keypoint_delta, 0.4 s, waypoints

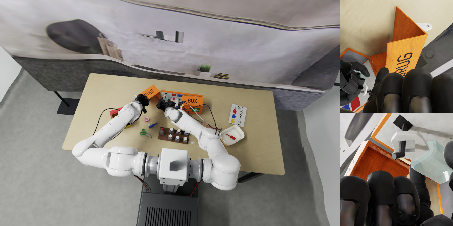R -15 1296 787, 35 26 90, 94 -12 -33, 32, tips -42 -141 186, -25 -180 187, -25 -129 97, -21 -133 86, 2 -125 79. L -173 1208 677, 2 100 7, 15 -7 99, 67, tips -62 106 201, -36 189 202, -20 121 109, -9 124 99, 0 122 84. Camera 1372, 1 89 46, 100 -1 0

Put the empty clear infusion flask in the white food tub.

R499494498530496490470504511t500500500 L500500500500500504499501495t500500500i500500500
